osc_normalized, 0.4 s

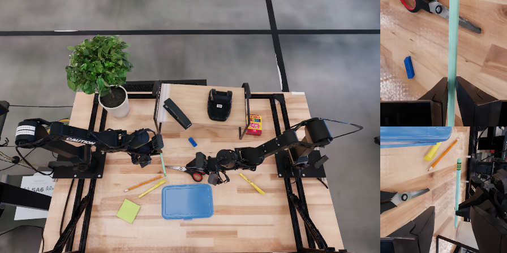R -36 -3 112, 2 89 -46, 0 46 89, 32. L 44 139 71, 9 -64 -76, -24 73 -64, 6. Camera -291 14 1051, 42 -1 -91, -1 -100 1

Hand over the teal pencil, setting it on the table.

[0.000, 0.000, 0.000, 0.000, 0.000, 0.000, 0.20, -0.037, -0.134, 0.033, -0.131, -0.035, -0.068, 1.00]
